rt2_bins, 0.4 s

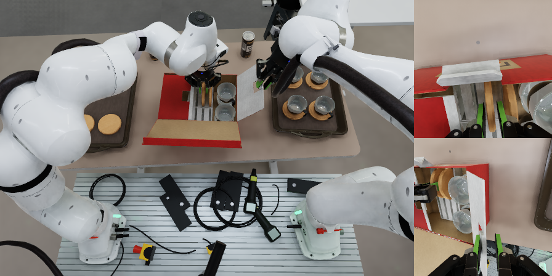R 382 -211 221, -8 35 -93, -8 -93 -35, 25. L 451 -9 109, 0 0 -100, -8 -100 0, 21. Camera -151 -9 959, 42 0 -91, -4 -100 -1

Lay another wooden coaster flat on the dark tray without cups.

0 128 128 128 128 128 128 185 128 128 141 128 128 128 255
